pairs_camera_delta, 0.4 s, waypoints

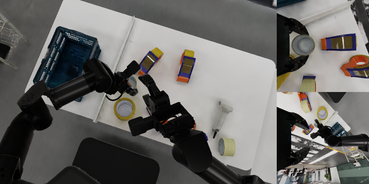R 18 -22 943, -39 -50 77, -17 -79 -59, 80. L -47 -42 1300, 25 -4 97, 66 74 -14, 85. Camera 1293, 1 -19 -98

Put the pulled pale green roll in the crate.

R: position x=+2 y=+5 z=+10 rotation rx=+0.1 ry=+2.2 rz=-5.3 grip=-1 | L: position x=+0 y=-1 z=-13 rotation rx=-0.4 ry=+0.0 rz=+0.1 grip=-41
